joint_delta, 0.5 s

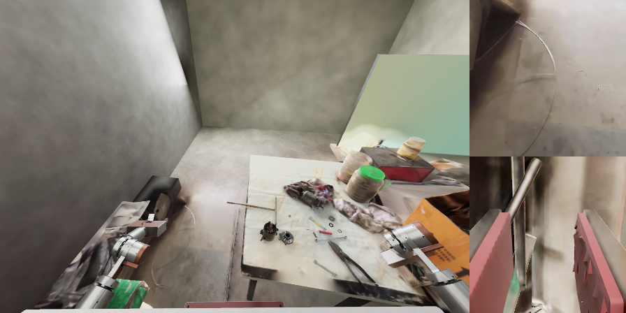R joints 101 -46 -100 -97 -3 100 -2, 325 -751 53, 8 -74 -67, 6 -67 74, 20. L joints -80 -89 103 -101 16 44 -18, 550 421 -15, 75 1 -66, -1 -100 -3, 84. Torso joints 84. Base. Camera 58 -2 801, 80 0 -61, -1 -100 0

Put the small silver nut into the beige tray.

R567456470412458647465498 B500500499
